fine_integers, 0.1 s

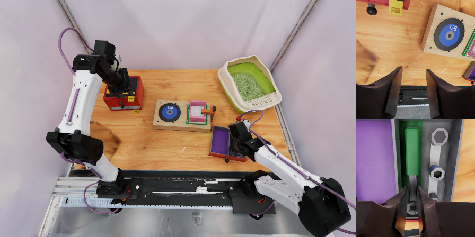R 197 -252 39, 52 -10 -85, -17 -98 1, 12. L 347 254 272, 43 -11 -90, 18 -96 20, 39. Camera -115 11 854, 50 2 -86, 2 -100 -2
19723,-25211,3880,29516,-2539,8399,1168,34709,25364,27211,28937,3361,6372,3935

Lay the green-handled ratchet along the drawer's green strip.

19954,-25180,3084,29589,-2432,8338,0,34708,25363,27220,28937,3361,6372,4040
